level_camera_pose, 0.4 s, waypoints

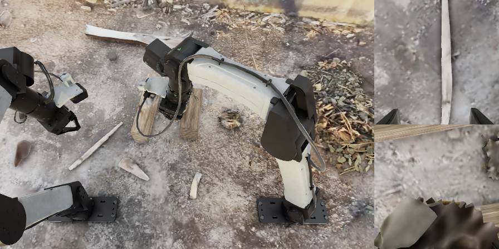R -46 586 357, -17 98 6, 31 -1 95, 58. L -333 548 296, 16 97 17, 76 -1 -65, 47. Camera 711, -1 89 46, 100 1 0
R489646339483598506531499595058 L417637324516597517576499435047

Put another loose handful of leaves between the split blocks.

R481646340481598502514501599053 L417637324515597518576500435046
